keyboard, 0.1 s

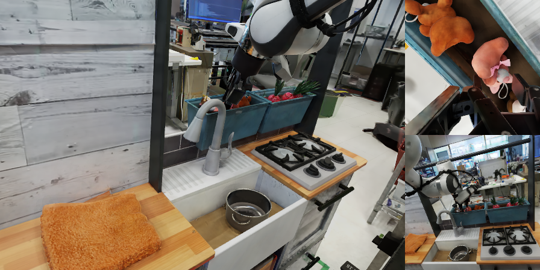R 103 239 715, -21 93 29, -7 28 -96, 44. Camera 519, 6 44 89, 99 -13 0

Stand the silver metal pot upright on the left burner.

> d1 r11 s1
